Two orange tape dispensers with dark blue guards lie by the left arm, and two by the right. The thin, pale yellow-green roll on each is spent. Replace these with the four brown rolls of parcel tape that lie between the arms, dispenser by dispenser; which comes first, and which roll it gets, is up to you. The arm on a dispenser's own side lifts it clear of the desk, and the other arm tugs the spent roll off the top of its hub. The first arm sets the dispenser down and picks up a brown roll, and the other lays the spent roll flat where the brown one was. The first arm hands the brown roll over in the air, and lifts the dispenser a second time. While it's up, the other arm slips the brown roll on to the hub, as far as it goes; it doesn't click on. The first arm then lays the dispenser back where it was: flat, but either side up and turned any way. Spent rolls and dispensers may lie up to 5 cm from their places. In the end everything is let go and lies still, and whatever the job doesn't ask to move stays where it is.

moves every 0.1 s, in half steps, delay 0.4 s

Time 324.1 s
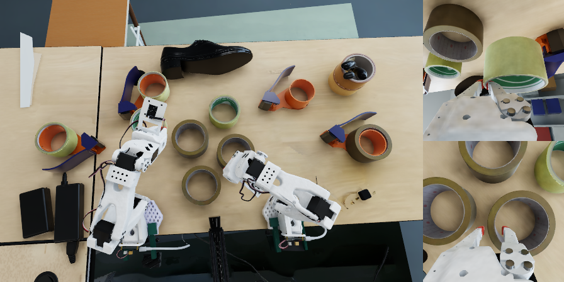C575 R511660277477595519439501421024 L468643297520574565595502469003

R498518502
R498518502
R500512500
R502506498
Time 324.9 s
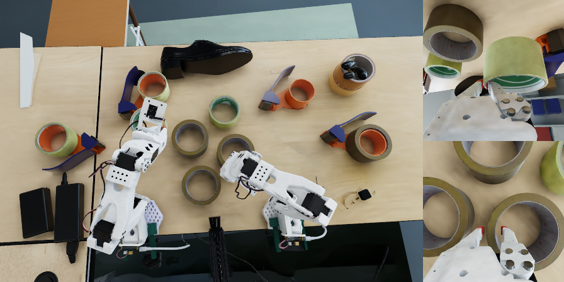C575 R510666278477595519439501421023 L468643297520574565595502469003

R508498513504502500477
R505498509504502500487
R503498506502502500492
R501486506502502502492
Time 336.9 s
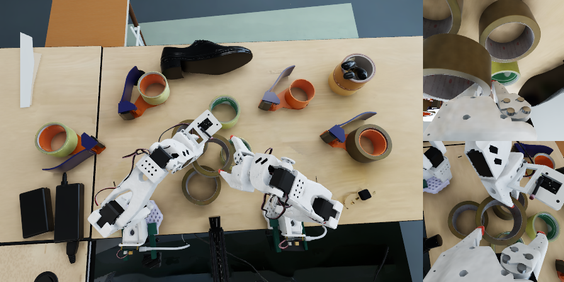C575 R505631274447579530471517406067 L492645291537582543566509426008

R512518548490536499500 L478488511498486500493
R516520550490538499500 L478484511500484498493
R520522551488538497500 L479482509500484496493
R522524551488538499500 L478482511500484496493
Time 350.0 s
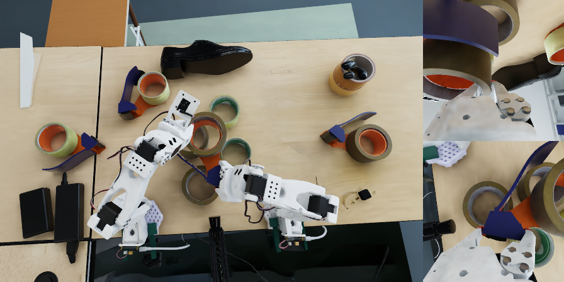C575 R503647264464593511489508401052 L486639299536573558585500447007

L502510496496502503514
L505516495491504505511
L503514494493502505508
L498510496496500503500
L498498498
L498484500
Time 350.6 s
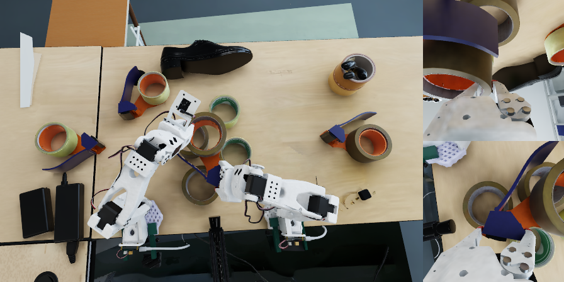C575 R503647264465593511489508401052 L486639299536573558584500446013

L489462489500500502500
L483446478
L486458480
R497494512502508504490 L481468490502498502500
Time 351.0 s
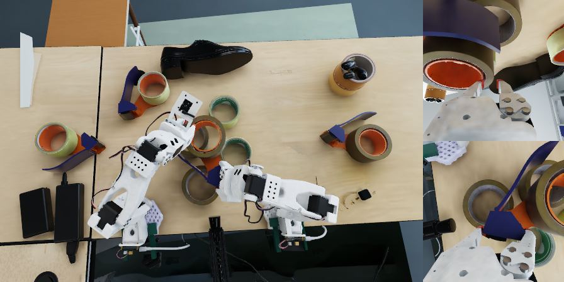C575 R503647264466593511490508401052 L487638299537573557584500445017

R493488523501514506490 L471474492499496506500
R496488536502522504490 L470476498501496508500
R497496540498528500490 L469482504503496510500
R502502547497534496490 L471494509501496512500
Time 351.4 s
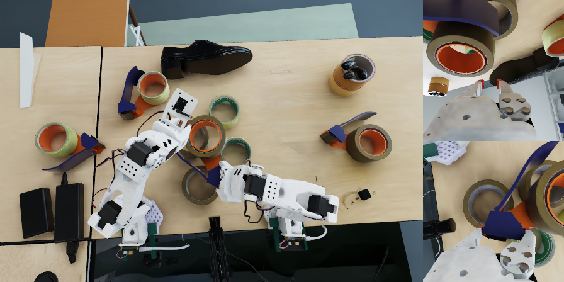C575 R503647264465593511490508401052 L485630295537574557583501445017

R508502551497536496490 L470498514501494512500
R512502554495538495490 L470504516498494514500
R514504554495538495490 L470508518498496514500
R517506557495540495490 L470514518496496516500
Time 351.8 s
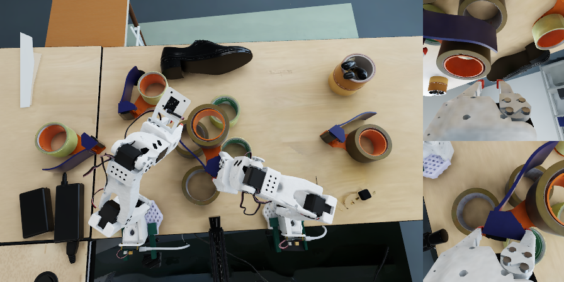C575 R502645271464592517475508403052 L480624294534573560583507445017

R521506557495540495490 L468516518494496515500
R525504557494540497490 L468518518494494515500
R529504556496540498490 L468518518492494513500
R532504554496540500490 L466524516490496515500
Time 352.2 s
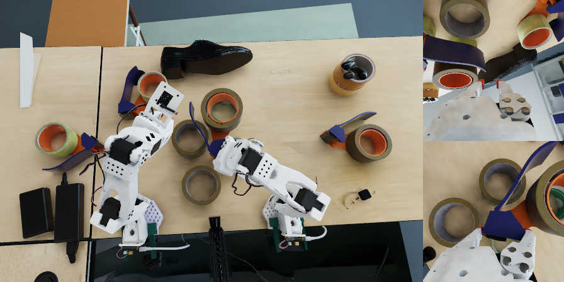C575 R504645282471593524451507413052 L475624298527574562583515446017

R534506554496540500490 L464526514488496515500
R540504555498540502490 L464526512488496515500
R542504553498540502490 L462528512486496514500
R546506552498542502490 L461530509484496514500
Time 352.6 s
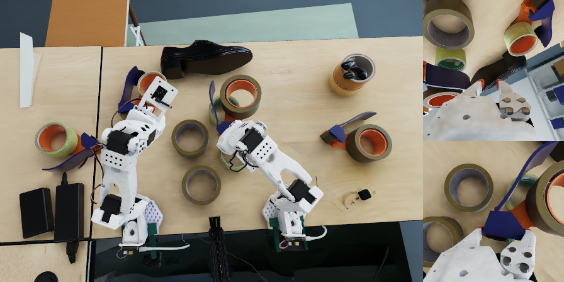C575 R509645294478593529429506430052 L469627301518578560582522447017

R548506550498540502490 L459532507482496514500
R553508549500540504490 L457534503482496514500
R555508547502540504490 L456536501480498512500
R557512547503538504490 L456536501478498511500
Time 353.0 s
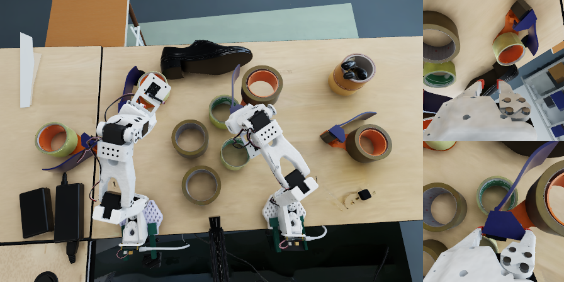C575 R517645307486593535411504455052 L462631304509582557580528447017

R557512547505536505490 L454538498478498511500
R553518541503534504490 L455538492477496509500
R550522538503532504490 L455536490477496507500
R543532531503524504490 L456538485475498507500
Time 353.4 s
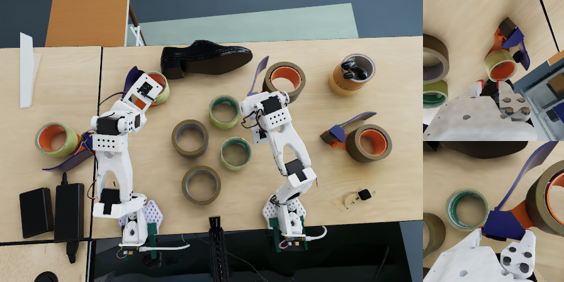C575 R527646315493592538402502478052 L455635305501587550578530445017

R537542527504520502490 L456540481473498505500
R519554510498510502490 L462534479475498503500
R506552501494504499490 L470528480480498502500
R500544498 L478522483482498500500
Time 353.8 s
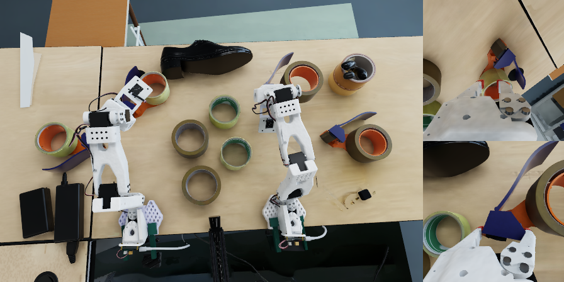C575 R538650324499589545400498502052 L446642305494592538576529441017

R500534500 L482520486484498498500
R502526496 L487514488488498499500
R502520496496500500490 L487514488488498499500
R500518498 L486516484486498498500
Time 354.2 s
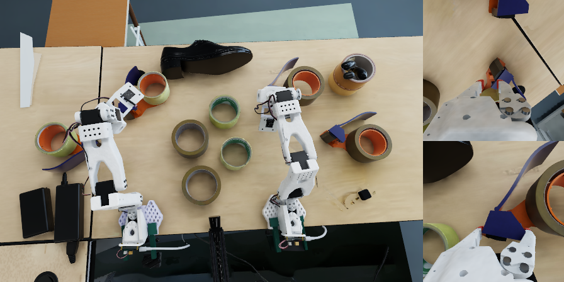C575 R540659326500589545400497506052 L440647303492596528575524438017

R500520496 L484516482486498498500
R500520496 L486516482486498498500
R500520496 L488516484486498498500
R500518498 L488516484486498496500
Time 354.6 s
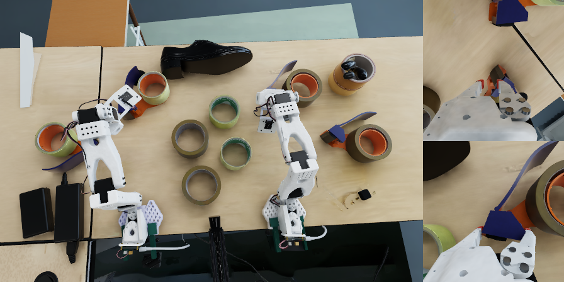C575 R541662326501590544400497507052 L438648302492597525575522437017

R500516496 L490516485486498496500
R500512496 L494512487490498497500
R502508498 L497508490492498497500
R500506496 L497506492494498497500
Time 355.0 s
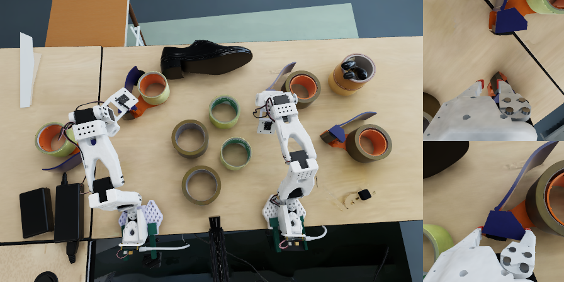C575 R541664326500590544400497506052 L436650301492598521575519436017

R500506496 L497506492494498499500
R500506496 L497506492494498497500
L497504494
L498502496
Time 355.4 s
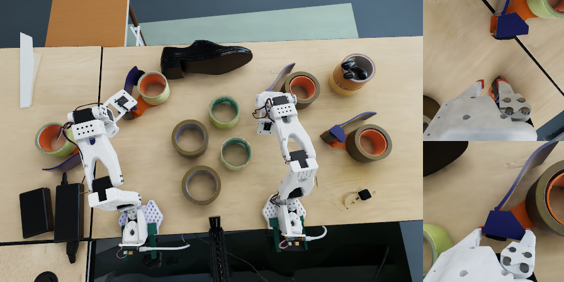C575 R541665326500590544400497506052 L435651300492598518575518436017

hold
hold
hold
hold
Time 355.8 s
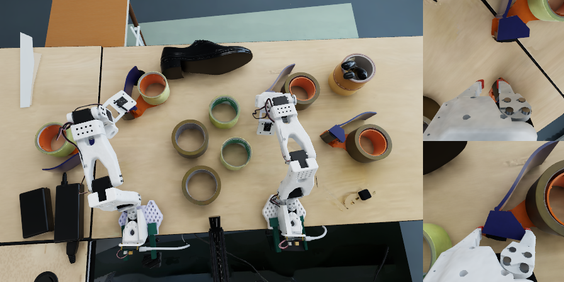C575 R541666326501590543400498506052 L435651299493598516575516436017

R497508496496502502517 L500500500498500500540
R493512493492504501517 L500500500500500500540
R495504487490502501515 L472494495506486503539
R500498482490502499500 L445488487510472503519
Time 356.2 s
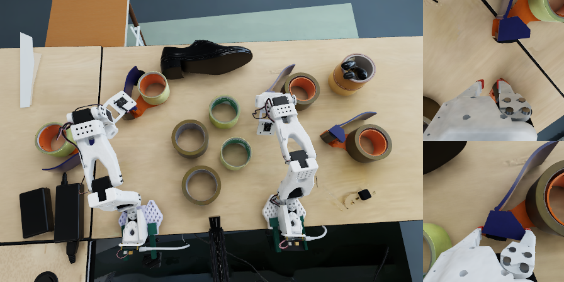C575 R541666326501590543400498507052 L435651299493598516575516436017

R501472474494500499500 L443498475502468500508
R500452468 L451504472496472498500
R501462472 L464506478496480498500
R502492482492500499500 L485518490493492495500
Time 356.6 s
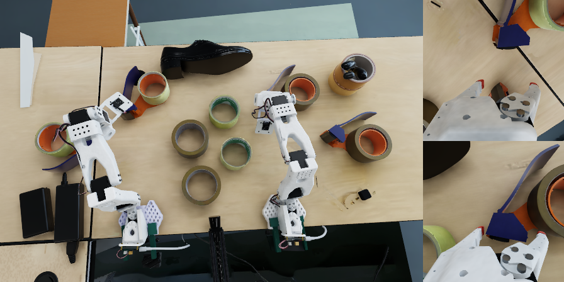C575 R540664326500589545400496508068 L431652297492599514580514441063

R501506490494500499500 L498530498487498492500
R501510492492500499500 L500538498483498490500
R501512492492500499500 L500536500485498490500
R501514492492500499500 L500530502489500493500
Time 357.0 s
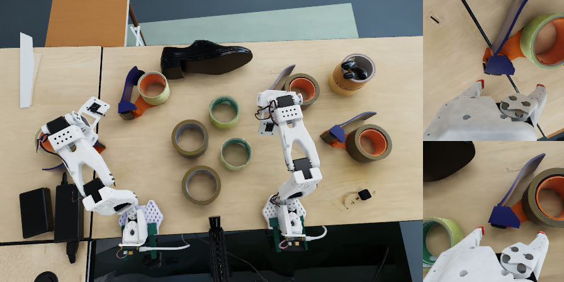C575 R540654322499589546400495508068 L422653292491599510589513456067

R501514492490500499500 L498516504494500497500
R501508494494500499500 L498512504498500498500
R500506496 L498512502498500498500
R500504498 L500514500496498498500
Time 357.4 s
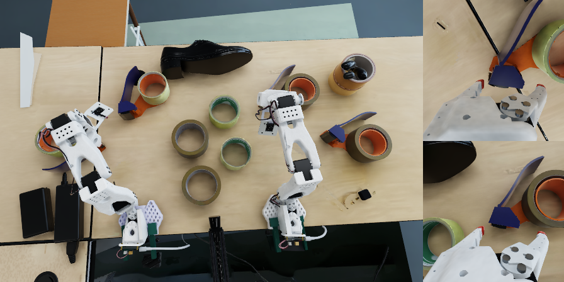C575 R540654322499588547400495507068 L423660291499600498590500456067

L500514502
L500514502498500498500
L500516500496500498500
L500512498
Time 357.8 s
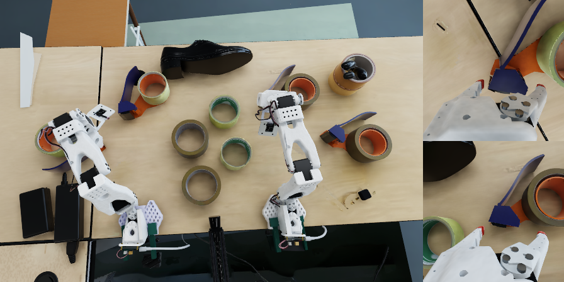C575 R539654322499589546400496507068 L423663291501600494590496456067

L500504500
hold
hold
hold
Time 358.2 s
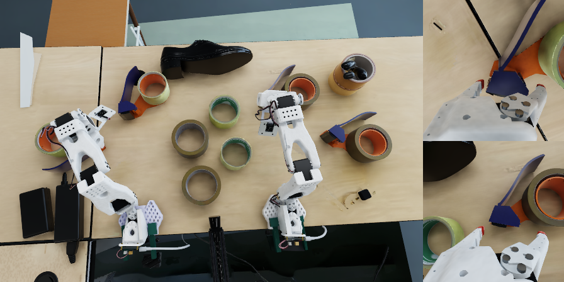C575 R539654322499589546400496507068 L422665291502600493590495456067

R496496500501486494460 L493500505500500500460
R488492499501470488460 L487500506500500500460
R486490498504464484460 L491500505500500500460
R486488498504464484475 L498502500498500500460
R486488498504464486487 L500502498498500500460
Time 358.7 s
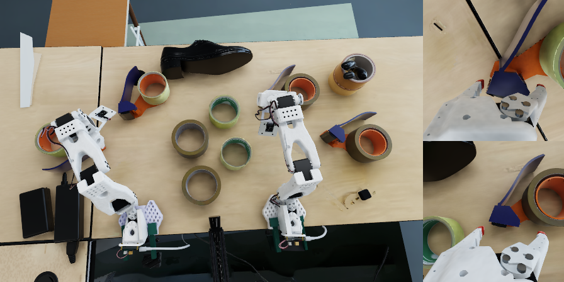C575 R539654322499589546400496506063 L422665291502600493590495456061

R486486498506464487495 L500502498498500500460
R486484500506464487500 L498486502504500502490
R486484498506464485500 L495472505509500507490
R484486498506464485500 L498448504521500513490
